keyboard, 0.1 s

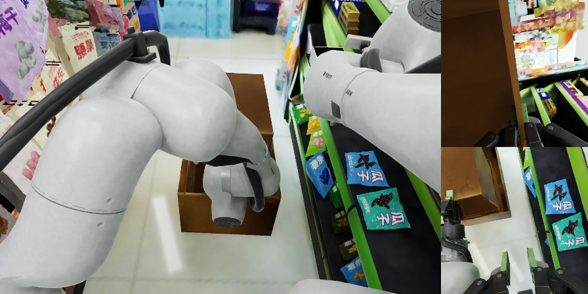R 280 482 563, 2 90 44, 100 2 -9, 29. L 78 715 788, 11 -2 99, 3 -100 -2, 8. Camera 1286, 2 71 70, 100 -3 0

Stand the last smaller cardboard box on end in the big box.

L> f14 x8
